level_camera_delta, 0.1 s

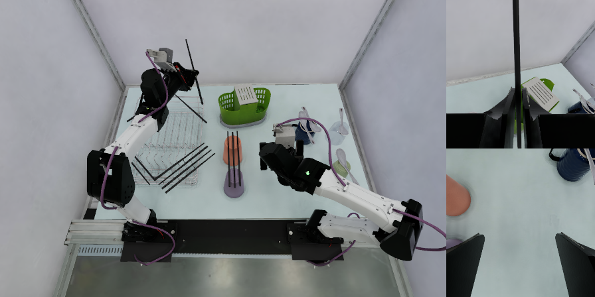R 179 769 416, 5 54 84, 99 -10 1, 86. L -119 617 680, 50 -6 86, 79 -37 -49, 6. Camera 960, -2 86 50, 100 2 0

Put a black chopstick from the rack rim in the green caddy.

R500500500 L577484517536526500494
